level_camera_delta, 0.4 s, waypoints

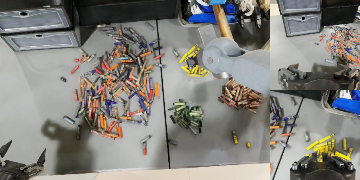R 196 1166 454, -11 94 31, 94 0 33, 13. L -309 1057 152, 20 58 79, 97 -2 -23, 103. Camera 1190, 0 96 29, 100 0 0

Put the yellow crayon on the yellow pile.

R490479508500495499499
